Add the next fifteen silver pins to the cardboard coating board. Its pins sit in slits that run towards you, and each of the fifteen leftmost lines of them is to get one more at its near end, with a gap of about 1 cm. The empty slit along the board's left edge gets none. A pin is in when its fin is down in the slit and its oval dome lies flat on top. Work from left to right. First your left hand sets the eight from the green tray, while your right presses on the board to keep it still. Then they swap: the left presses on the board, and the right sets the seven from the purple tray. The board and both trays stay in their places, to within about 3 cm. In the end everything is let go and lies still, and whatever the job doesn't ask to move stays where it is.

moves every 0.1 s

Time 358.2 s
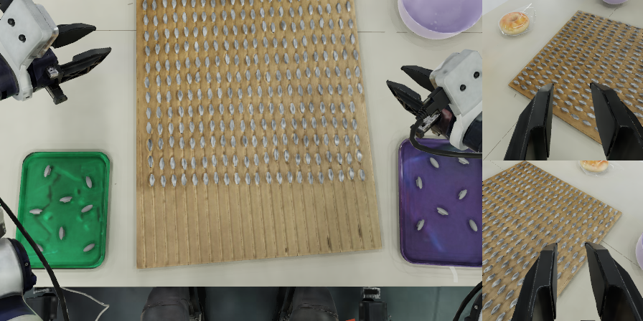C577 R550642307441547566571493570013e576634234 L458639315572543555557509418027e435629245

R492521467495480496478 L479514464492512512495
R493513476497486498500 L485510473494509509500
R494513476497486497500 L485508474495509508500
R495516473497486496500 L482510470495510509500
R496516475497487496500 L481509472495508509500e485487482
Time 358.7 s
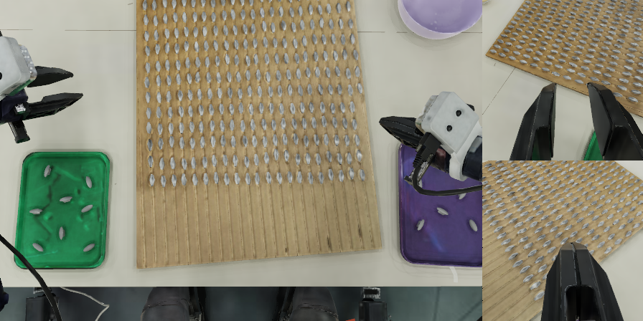C577 R547650295430554547553496584000e579634228 L450644302571558539543508410025e430627239

R495516475497486496500 L482508471496509509500e485485481
R495518473497486496500 L483509468495510508500
R497517474497487496500 L486510471495509507500
R496517475497487496500 L484508471496509508500
R496518474497485495500 L482509469496509509500
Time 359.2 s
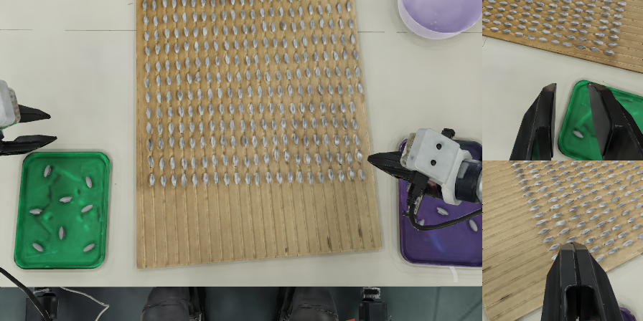C577 R545658284426560530536497593000e580634224 L442649289566571525529507405025e425622232

R497517477497487495500 L483507473497508508500e492484483
R498518477497486495500 L483505473497508508500e493481483
R498520477497486494500 L482508471496509509500
R499518481497488495500e504493497 L485509476497507507500
R500516485497489495500e504491501 L487506479498507507500
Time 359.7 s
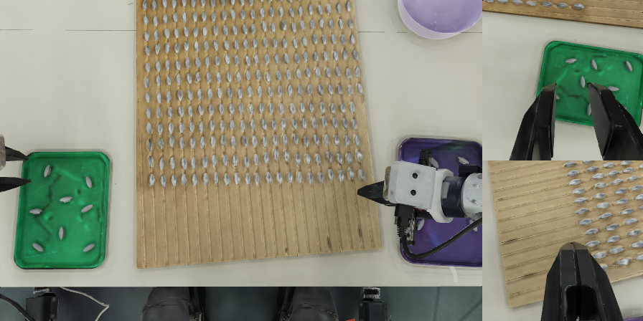C577 R543666275427568512515498599000e581634222 L435653277557581512515504401025e422616225

R499514488497490497500 L488505481498506507500
R497513490497491498500 L487504482498505507500e498483491
R499511492498493498500 L490502487499504505500e499484494
R501508495498496498500 L491504489499503504500
R501504497e503492502 L493506491498502504500
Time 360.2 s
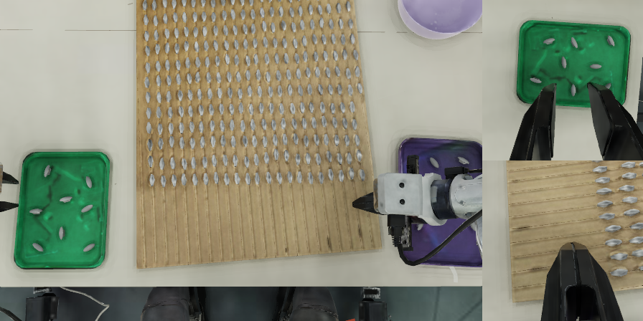C577 R543670272430571502503500600000e581633224 L431656270551586504505502400025e421612222

Re504490501 L492504493499502505500
L492503493499501505500
R498499500499501503500 L491504493499501505500
L491504493499501505500
L491503495499501505500
